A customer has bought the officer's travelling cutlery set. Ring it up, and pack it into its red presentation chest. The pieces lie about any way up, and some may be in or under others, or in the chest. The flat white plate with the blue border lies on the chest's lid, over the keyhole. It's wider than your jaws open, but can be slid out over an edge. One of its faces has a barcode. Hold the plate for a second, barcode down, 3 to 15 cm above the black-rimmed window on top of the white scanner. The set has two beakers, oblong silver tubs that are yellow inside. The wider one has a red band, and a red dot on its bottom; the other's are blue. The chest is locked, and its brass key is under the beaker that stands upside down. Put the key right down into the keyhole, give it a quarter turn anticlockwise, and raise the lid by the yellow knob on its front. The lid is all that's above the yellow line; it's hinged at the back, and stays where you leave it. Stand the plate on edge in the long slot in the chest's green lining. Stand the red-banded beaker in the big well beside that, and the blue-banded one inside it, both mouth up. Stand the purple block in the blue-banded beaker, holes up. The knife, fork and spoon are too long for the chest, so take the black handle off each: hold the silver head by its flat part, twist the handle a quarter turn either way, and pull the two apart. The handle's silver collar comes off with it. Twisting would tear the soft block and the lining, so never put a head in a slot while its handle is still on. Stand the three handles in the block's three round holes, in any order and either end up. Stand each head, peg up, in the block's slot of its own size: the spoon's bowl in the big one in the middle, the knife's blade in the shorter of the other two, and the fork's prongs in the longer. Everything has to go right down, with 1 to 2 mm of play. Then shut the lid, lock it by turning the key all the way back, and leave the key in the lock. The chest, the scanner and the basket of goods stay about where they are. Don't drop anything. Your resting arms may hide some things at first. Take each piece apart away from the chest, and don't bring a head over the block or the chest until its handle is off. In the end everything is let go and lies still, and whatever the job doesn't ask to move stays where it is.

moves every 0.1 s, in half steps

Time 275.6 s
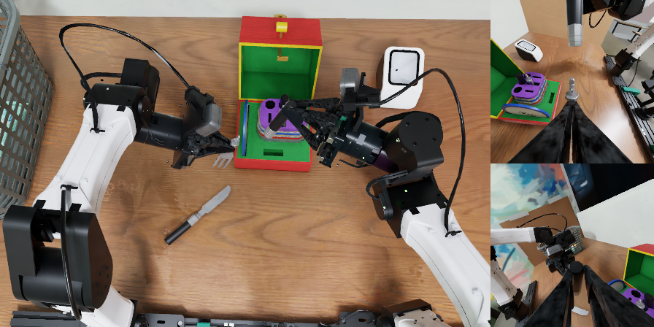C570 R519645331412498548544536582017 L498673327590542495500488401005

R552568646508586463490 L507536648519490500496
R554574642505588460490 L512540639515490501496
R552582635500588456490 L516538630510490501496
R549588605496580450490 L515528606506492502496
R547590579493572445490 L515522587506492502496
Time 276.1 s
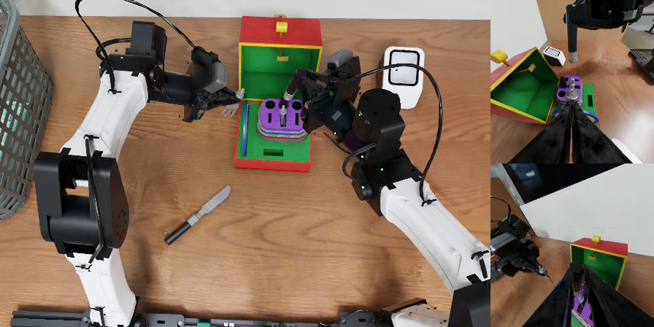C570 R526662355449520584586518548017 L500678354591540506505504400005

R540586545494552454490 L509526547497494503496
R533582528496538463490 L506530519491496503496
R524584510496524475490 L504528508490496505496
R515590499495514484490 L504526508492496504496
R506568496494506492490 L504524508492498504496
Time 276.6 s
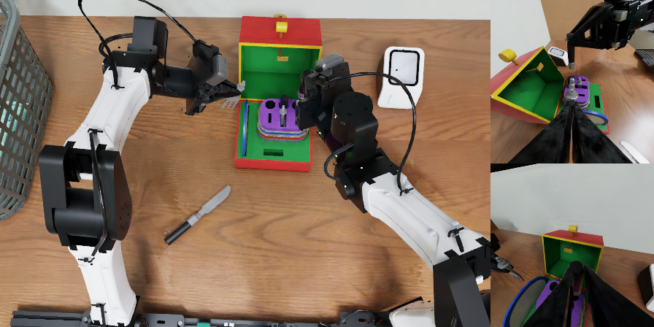C570 R531672361471526592595502530017 L500679357592540508506504400005

R499546497494502494490 L502526507492498506496
R495528496 L503526505492498506496
R495524496 L504524508494498504496
R493524496 L504524508494498504496
R493524496 L504524508494498504496
R493524496 L503524509494498504496
R493524496 L504524508494498504496
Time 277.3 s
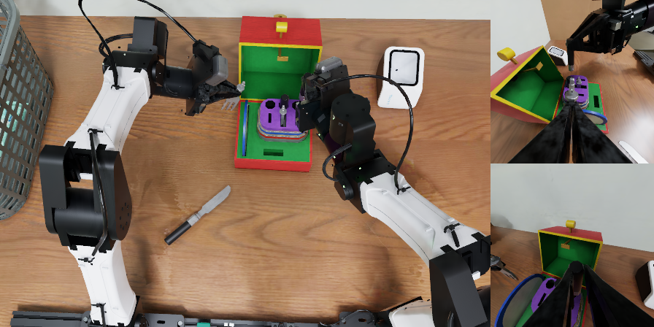C570 R532674361472527592596500529017 L500679357591540507506503400005

R493524496 L504524508494498504496
R494524494 L504524508494498504496
R497522495 L503524509494498504496
R500518494 L504524508494498504496
R502518494 L504520508496498505496
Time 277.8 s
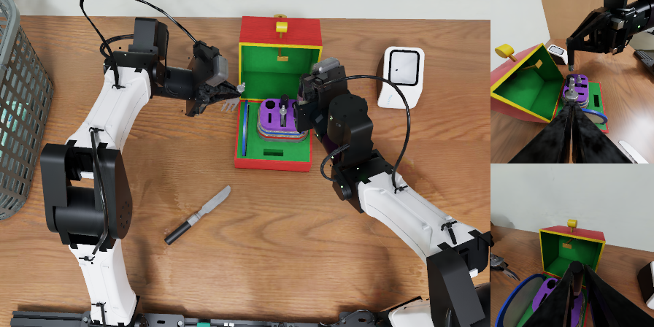C570 R531674361472527592596500529017 L500680357591540507507502400005

R502518494 L504514508
R500518494 L504514508
R500518494 L504514508
R502518494 L504512506
R502518494 L504512506
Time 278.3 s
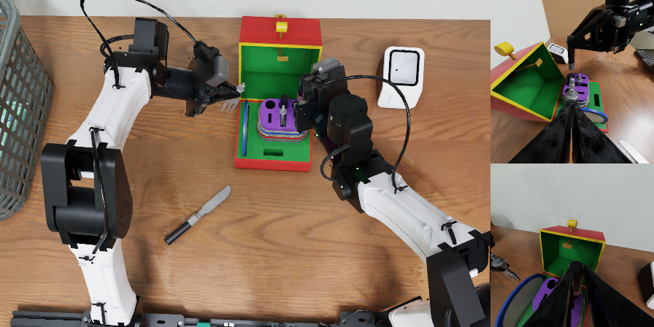C570 R531674361472527592596500529017 L500681357591541507507501400005

R502518494 L504510506
R502518494 L504508506
R502518494 L504508506
R501516496 L505506504
R501510498 L505502504
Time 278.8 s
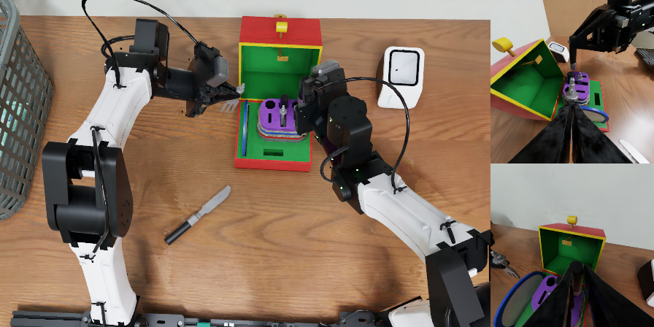C570 R531676361472529592596500529017 L500682357591542507508500400005

R499506497 L505500504
R499502497 L505500504
L505500504
L505500504
L505500504
R495502503501498503490 L505500504
R488504504503494503490 L506500502
R488506504501494503490 L504500501
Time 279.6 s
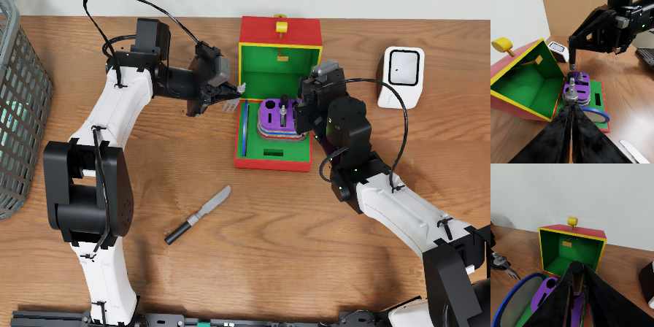C570 R531676361472527592596500529017 L500682358590542507507500400005

R489508501499494502490
R492504499
R494506500497496501490
R496512501
R496518501496498499490
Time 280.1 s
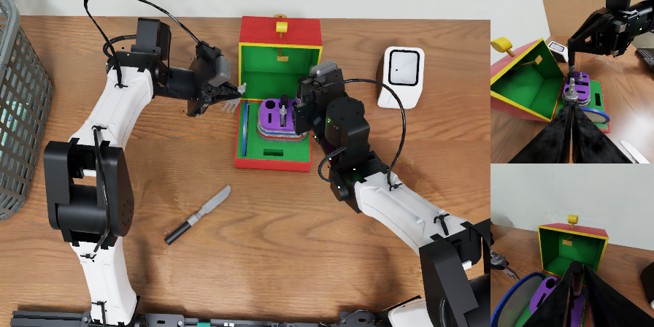C570 R530678362471528592595500530017 L500682358590542507507501400005

R496518501
R496518501496498499490
R495518503
R493518502496496501490
R494518500496496501490
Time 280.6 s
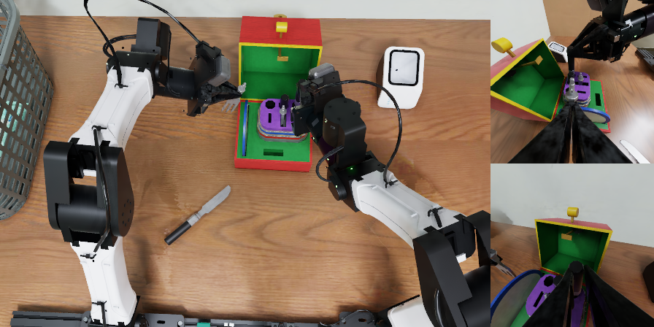C570 R530681362472530591595500530017 L500682358590542507507501400005

R494516500496496501490
R496516501
R496520499
R497524497500498500490
R498530493
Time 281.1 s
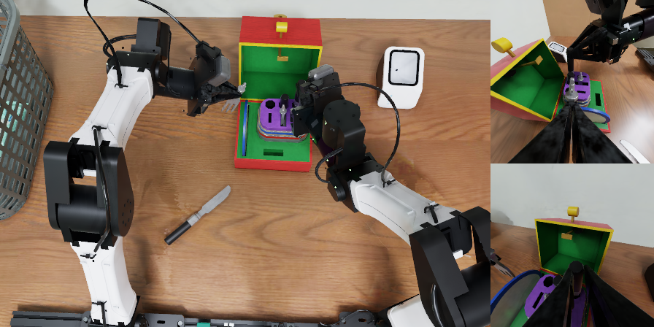C570 R530682362471527592595500530017 L500682358590542507507501400005

R498530493
R498536493496498501490
R498540493497498501490
R498544493497498501490
R499550489
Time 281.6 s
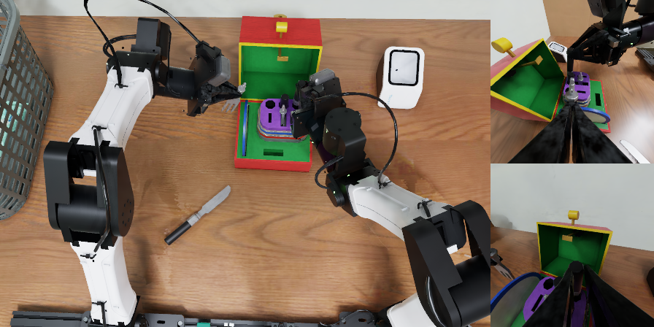C570 R530682362470521593595501530017 L500682358590542507507501400005

R499556489492498497490
R501560490492498497490
R501564490489500496490
R501570490485500495490
R500500500500500500490
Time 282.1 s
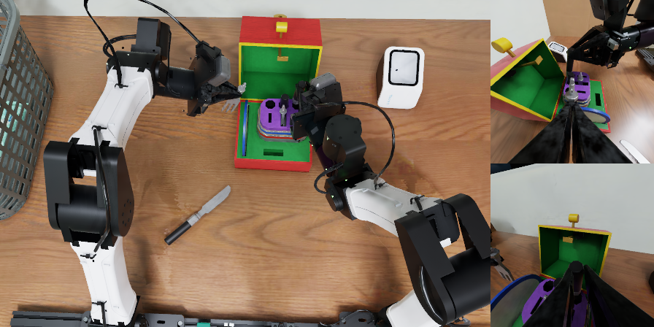C570 R530682362470515594595501530017 L500682358590542507507501400005

hold
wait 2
R501494498500500500490
R501482496502500501490
R502484494499500502490
R503484491497500501490
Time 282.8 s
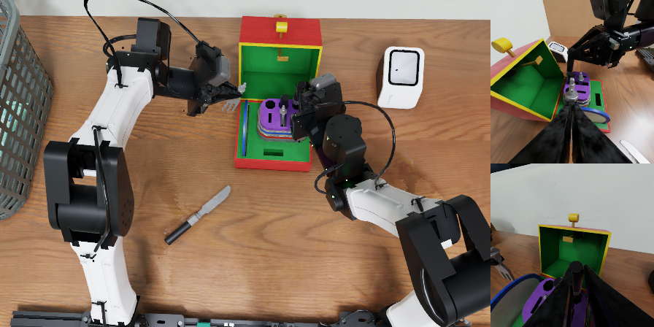C570 R530682362470516594595501530017 L500682358590542507507501400005

R504484489496500501490
R504484489495500503490
R503486492
R501488496501500503490
R501486498
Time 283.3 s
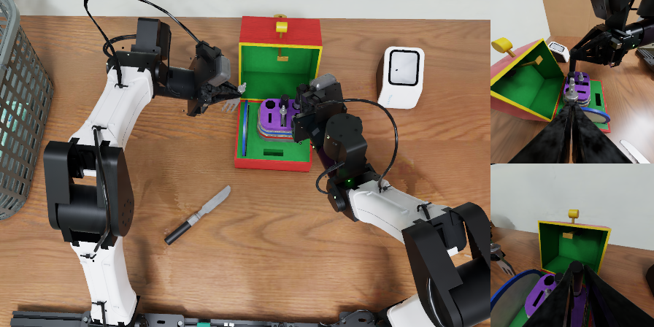C570 R530682361470520593595501530017 L500682358590542507507501400005

R501486498
R501486498
R501486498
R501486498
R501486498
R501486498
R501486498
R501488498
R501492498
hold
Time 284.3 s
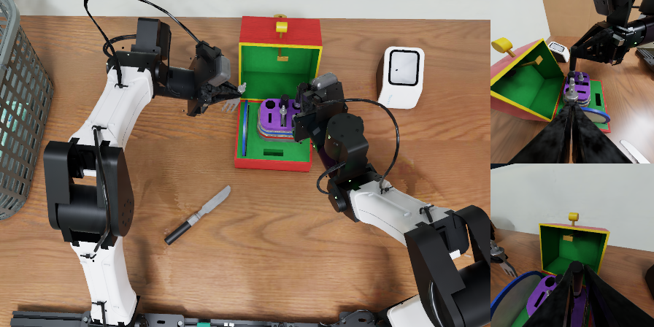C570 R530681360470519594595501530017 L500682358590542507507501400005

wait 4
R499504502498500499490
R499510502
R499516502496500499490
R499518502
R499522504494500498490
R499526504492500497490
R499530504492500497490
R499532504492500497490
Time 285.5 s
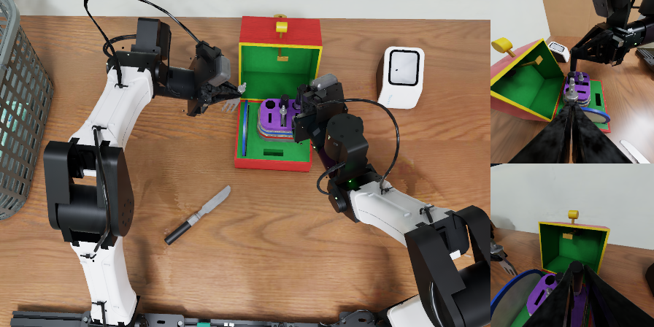C570 R530682360470520593595502530017 L500682358590542507507501400005

R498534506492500497490
R499540504492500497490
R497546503491500495490
R497550501489500494490
R498554499489500494490
R498554499489500494490
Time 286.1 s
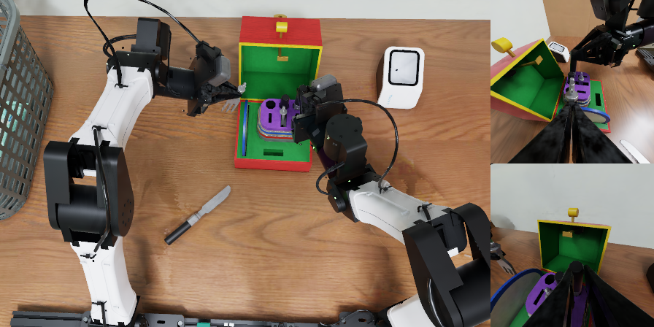C570 R530683360471522593595502530017 L500682358590542507507501400005

R497556497489498494490
R496550499489498494490
R494552498489498494490
R494558498490498492490
R494560498490498492490
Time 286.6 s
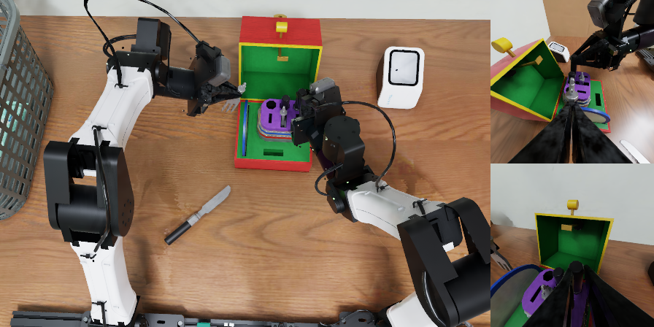C570 R530687360471523593595502530017 L500682358590542507507501400005

R492554497490498492490
R492552497492498493490
R494552498492498493490
R494552498491498495490
R495550496491498495490
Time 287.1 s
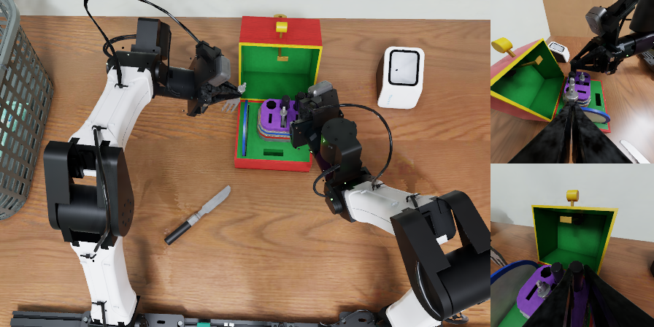C570 R530690360471525593596501529017 L500682358590542507507501400005

R495550496493498496490
R495548496493498496490
R497552497491498495490
R499550497493498496490
R499550497493498496490
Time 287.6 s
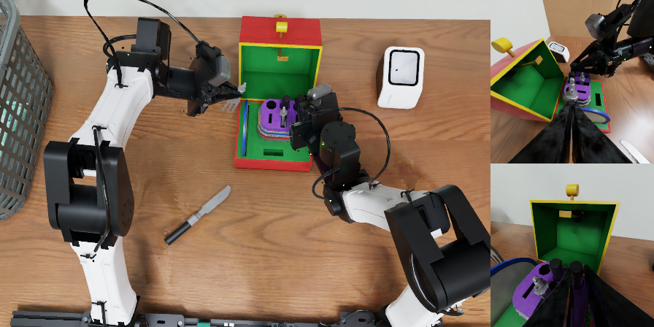C570 R530692360471524593596501529017 L500682358590542507507501400005

R498540499493498496490
R497528503495498496490
R496520505
R496518507
R496518507
R496518507
R496518507
R496518507
R496518507
R496518507
R496516507
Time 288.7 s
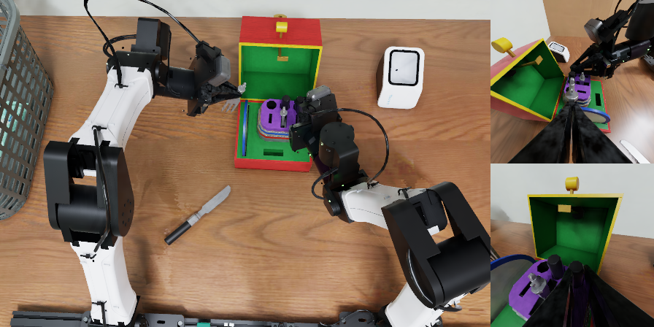C570 R530694360471525592596501529017 L500682358590542507507501400005

R496510505
R497510503
R497510503
R497510503
R497510503
R497510503
R497510503
R497510501
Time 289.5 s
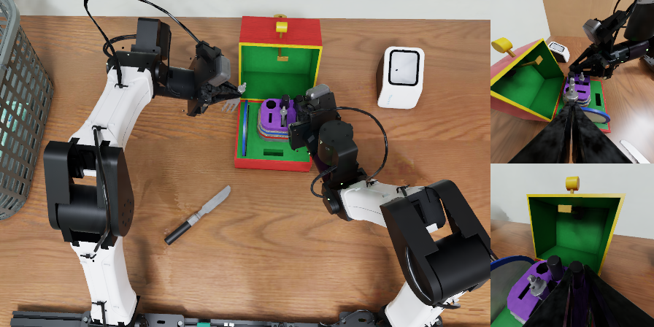C570 R530694361471525592596501529017 L500682358590542507507501400005

R500500500500500500490
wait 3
R500500500500500500514
R500500500500500500510
R500500500500500500507
R500492500
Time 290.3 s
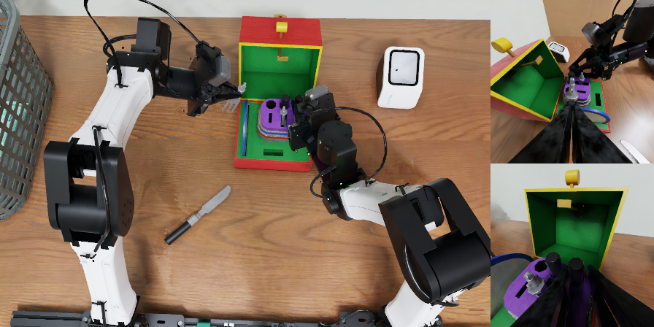C570 R530696361472527592596501529026 L500682358590542507507501400005

R500490500
R500490500
R506476481 L503472499502496507496
R513460462 L505444497502492513496
R551442462503498499500 L522432503509474518496
R585426474505496497500 L537426508518456521496
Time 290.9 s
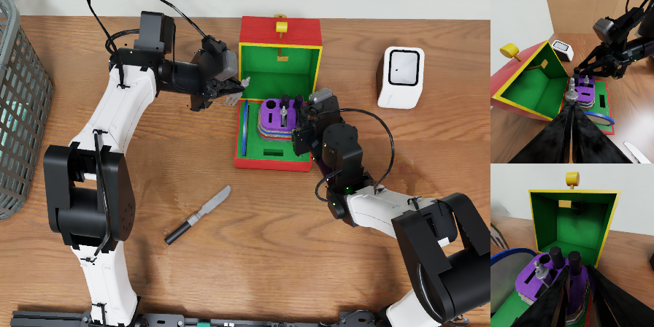C570 R534693357471530591595500530026 L503678360587547515513508401005

R597442494498478487500 L540428494512442508496
R590468503491460478500 L532448485499434496496
R547472492491434478500 L515464480490430480496
R515446482501416485500 L505470479485430468496
R489444475506412489500 L511470480489424465496
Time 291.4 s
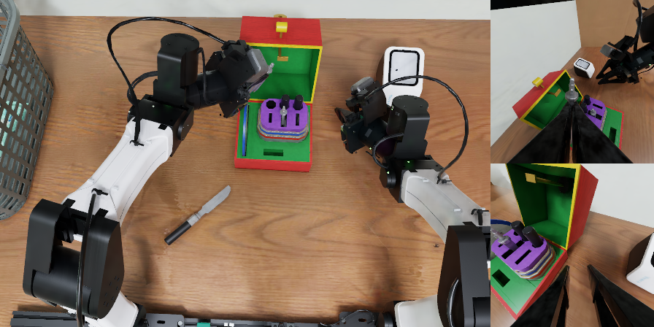C570 R553695355456552573586500552026 L513665358580533550546520413005

R480452477508414488500 L517468487494416466496
R476464477510418489500 L520472496498412470496
R482480477509422491500 L510476508501408473496
R485482474516428503500 L497476527504404474496
R487476475525430515500 L492476535510402478496
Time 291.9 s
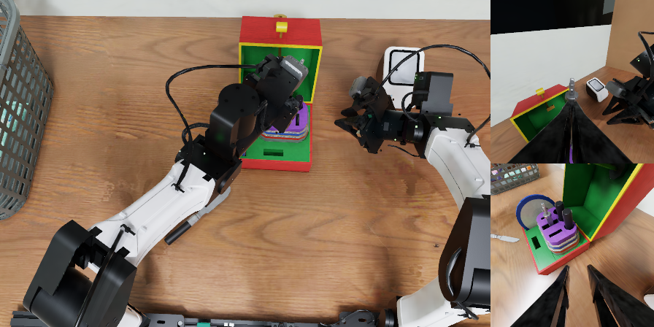C570 R551695348430559539553508584026 L527657355557516581580511441005

R483484475529444527500 L490490528510402478496
R479494480533454532500 L492498518510402476496
R483490488527470528500 L485522499510414478496
R490482492519484519500 L477546486509426480496
R496474499515492511500 L464572488501446490496
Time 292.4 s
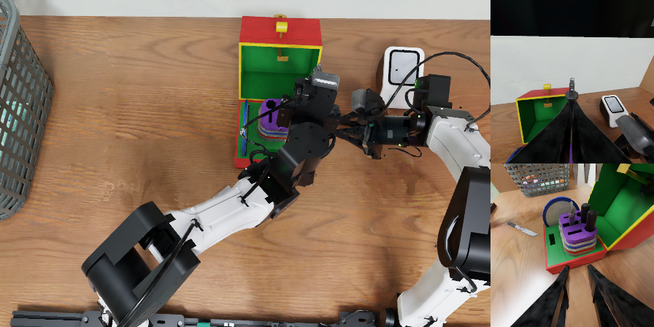C570 R548697344415546526532504595026 L535661354519504598598501481005

R498476499510496508500 L458586492497462497496
R502480501508498507500 L456586494495474503496
R502482501506500506500 L462592494494482506496
R502482501506500506500 L474558496496488505496
R504482501507500504500 L485522499497490501496
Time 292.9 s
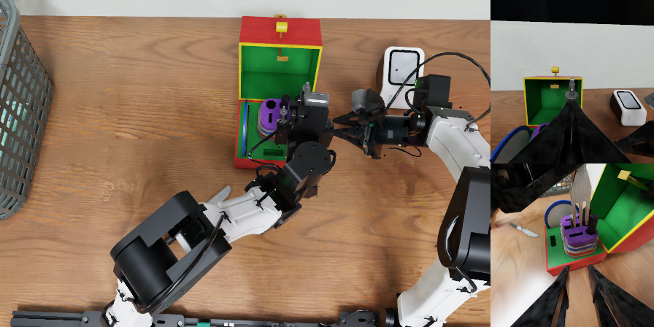C570 R548696344414545526531503595026 L532674354509504600600500491005

R504484501507500504500 L488500498500492500496
R504484501507500504500 L488496498501492498496
R504484501505500504500 L488498498501494498496
R504484501505500504500 L488498498500494500496
R504484501505500504500 L490498499500494500496
R504484501505500504500 L490498499500494500496
R504484501505500504500 L490498499500494500496
R504484501505500504500 L490498499500494500496
R504484501505500504500 L490496499500494500496
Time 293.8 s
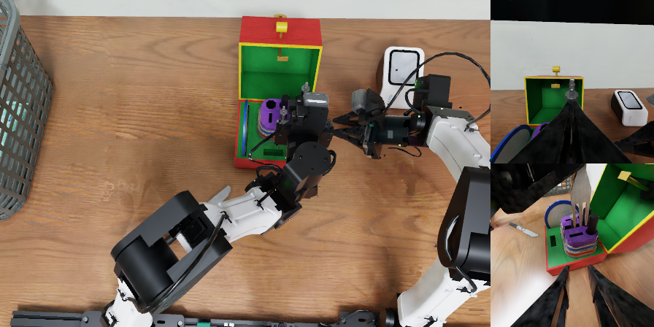C570 R548696344414544526531503595026 L531674354508504600600500492005

R503484503505500504500 L490498499
R504484501505500504500 L492498497
R501486503 L494498498
R501486503 L494498498
R501488503 L494498498
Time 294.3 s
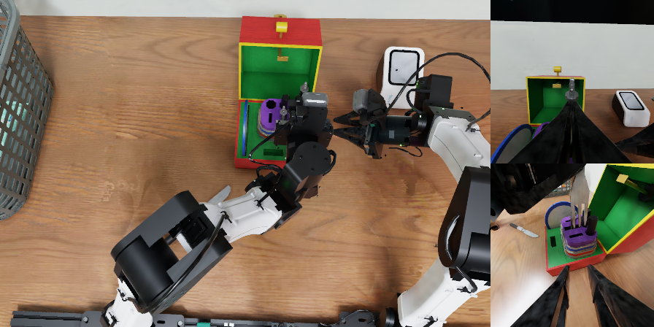C570 R548695344414543526531502595026 L531674354507504600600500493005

R501488503 L494498498
R501488503 L494498498
R501488503 L496498499
R501488503 L497498497
R501488503 L497496497
R499490502
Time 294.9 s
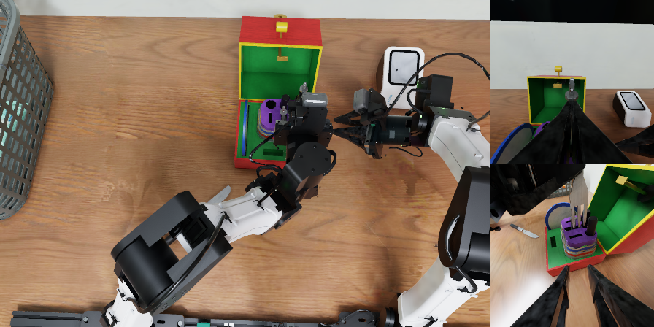C570 R548695344414543527530503595026 L530674354506504600600500494005

R499490502
R499492502 L498496499
R501492503 L498496499
R501492503 L498496499
R501492503 L498496499
R501492503 L500498494501502496496
R499492502 L503498491500506494496
R499492502 L503504491499506496496
R501492503 L503510491497508497496
R499492502 L505510491497508497496
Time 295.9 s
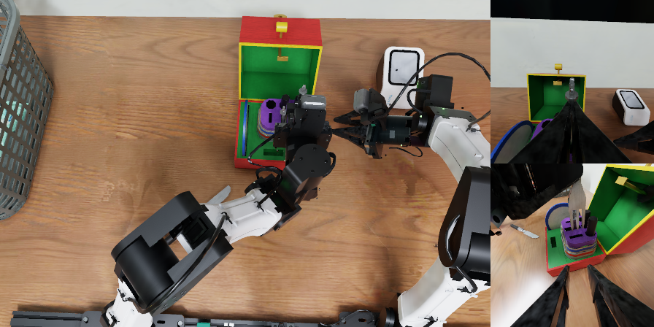C570 R548695344413543527530503595026 L530675353506505600600499494005

R499492502 L505508491499506497496
R499492502 L504506495
R501492503 L503508497497504501496
R499492502 L503508497
R499492502 L503506497
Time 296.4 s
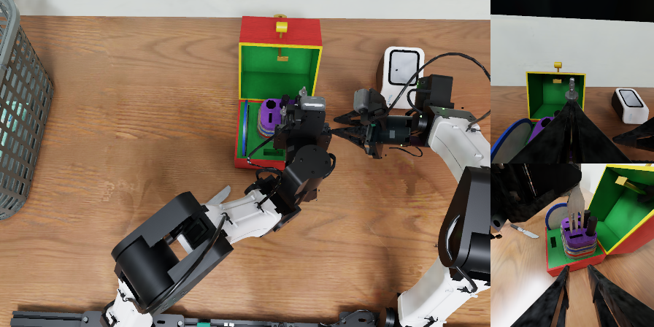C570 R548695344413543527530503595026 L530676353506506600600498494005

R501492503 L503504497
R499492502 L503504497
R499492502 L503504497
R499492502 L503504497
R501492503 L503504497
R499492502 L503504497
R501492503 L503504497
R499492502
R499492502
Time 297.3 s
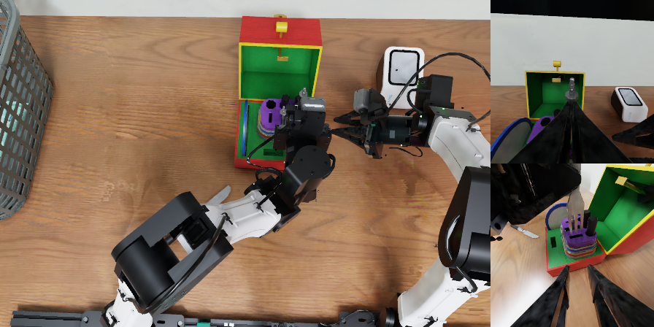C570 R548695344413543527530503595026 L531677353507506600600498493005

R499492502
R501492503
R499492502
R499492502
R500492500
R500492500
R500492500
R500494500
R500494500
R500494500
R500496500
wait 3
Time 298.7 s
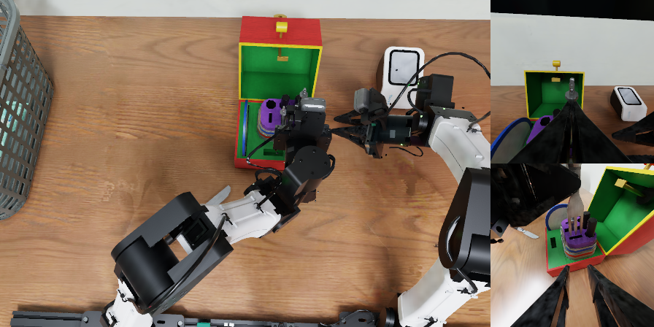C570 R548694344414542527530502595026 L531677352508507599600498492005

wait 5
L499504502
L499508502
L499512502499500502496
L501516503
L501520503497500503496
L501524503
L501528503
L503530503496500505496
L501536504
L501542504497500503496
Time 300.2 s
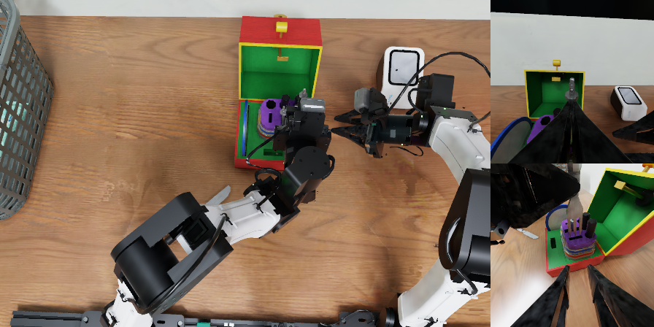C570 R548694344414542527530501595026 L531677352508507599600498492005

L500546506
L499552508497500501496
L499558508
L497558508
L497558508496498505496
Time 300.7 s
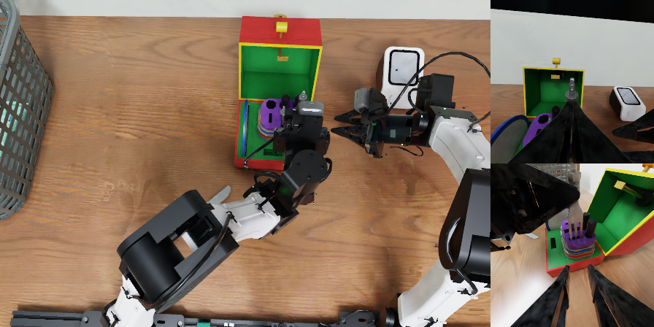C570 R548694344414542527530501595026 L531679352509505599600496491005

L497558508496498505496
L497562508494498506496
L496568505492498510496
L499572504492498510496
L497576503492498512496
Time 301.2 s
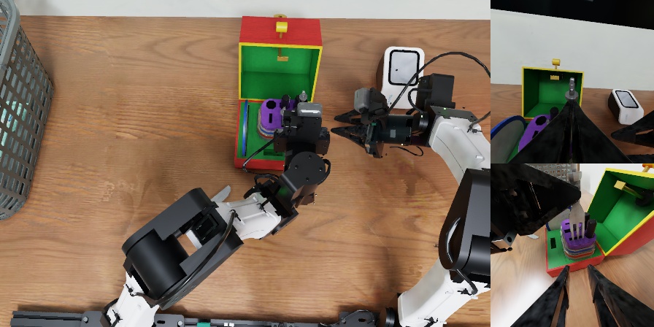C570 R548694344414542527530501595026 L531679352509502600599493491005

L497582503489498513496
L497588501489498515496
L500500500500500500496
hold
hold
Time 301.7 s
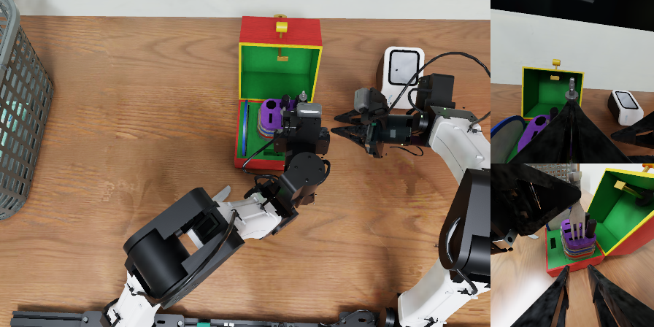C570 R548694344414542527530501595026 L531679353509501600599492491005

L500504500
L500504500
L500494500501500498496
L498486499
L499486497499500502496
L497488497498500506496
L497492497497500508496
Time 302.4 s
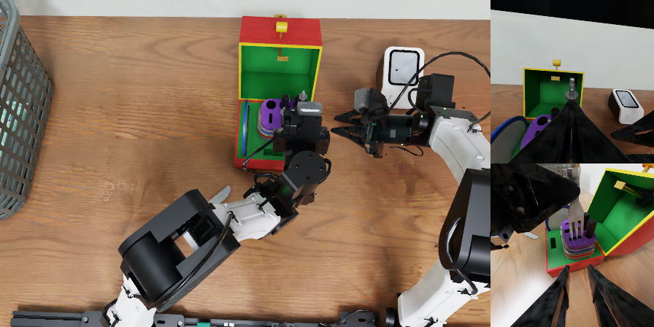C570 R548694344414542527530501595026 L531678352509503600599494492005

L496496499497500509496
L498498499498500506496
L499502502
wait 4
L501508503499500504496
L501514503
L501516503
L501520503498500506496
L501524503497500508496
L501528503497500508496
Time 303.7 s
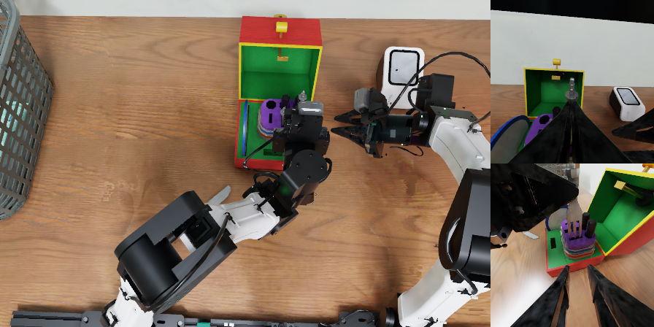C570 R548694344414542527530501595026 L531678352509505599600496491005

L501534503496500507496
L501538503495500509496
L501542504495500509496
L501546504494498511496
L501548504492498510496
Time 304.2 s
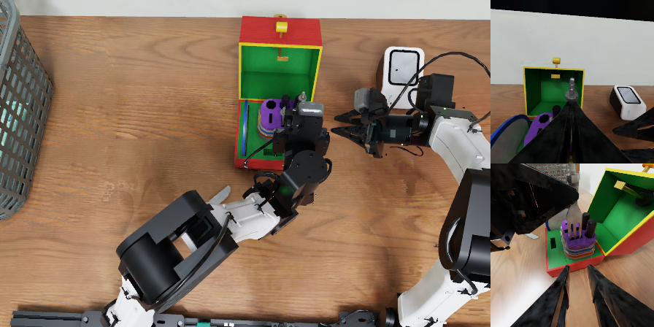C570 R548694344414542527530501595026 L531679352509506599600497491005

L501548503495498509496
L499552502495498509496
L497558501494498511496
L496556499494498511496
L498546499495498509496
